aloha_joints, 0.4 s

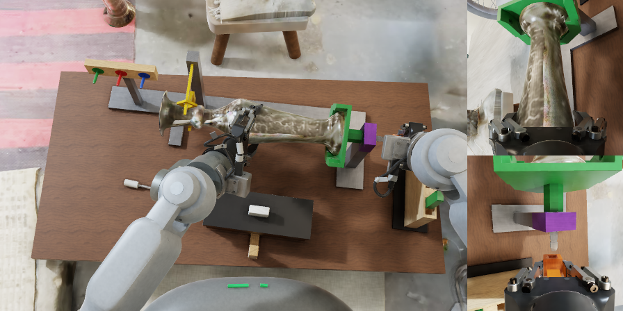R joints -41 42 0 106 -49 -38 -74, 496 -301 306, 42 -8 -90, 90 -7 43, 28. L joints 55 -73 -1 -103 61 14 43, 523 -4 308, 69 -42 -59, -64 3 -77, 87. Camera 135 35 1289, 31 1 -95, 4 -100 0
[0.967, -1.270, -0.011, -1.791, 1.069, 0.241, 0.746, 0.90, -0.716, 0.736, -0.007, 1.856, -0.857, -0.664, -1.289, 0.29]

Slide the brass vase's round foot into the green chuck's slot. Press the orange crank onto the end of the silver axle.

[0.969, -1.270, -0.009, -1.786, 1.068, 0.242, 0.754, 0.48, -0.714, 0.777, 0.013, 1.851, -0.899, -0.652, -1.337, 0.00]
